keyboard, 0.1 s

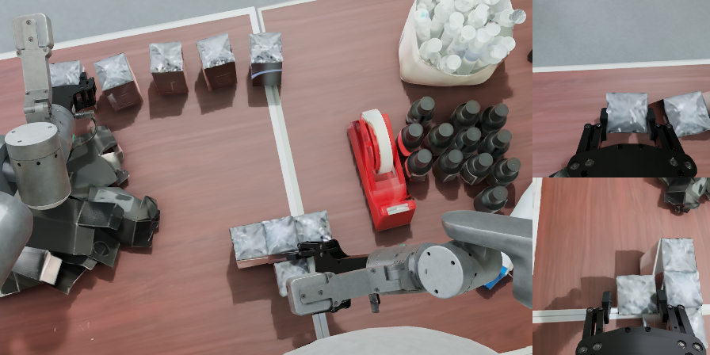R 50 1145 114, -66 75 2, -20 -19 96, 52. L -279 1149 383, -9 77 64, 99 0 14, 42. Camera 1253, 0 98 21, 100 0 0

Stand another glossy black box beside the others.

R> r4 s1 L> r4 x42
